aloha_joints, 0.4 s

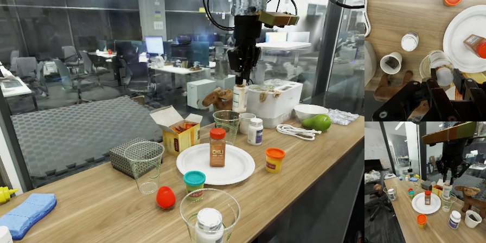R joints -12 18 -5 -101 1 121 -15, 625 -180 230, 3 -1 -100, 5 100 0, 27. Camera 298 433 368, 64 -68 -37, -74 -67 -4
[-0.203, 0.315, -0.086, -1.755, 0.024, 2.108, -0.254, 0.32]

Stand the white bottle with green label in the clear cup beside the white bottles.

[-0.192, 0.451, -0.087, -1.562, 0.024, 2.019, -0.186, 0.00]
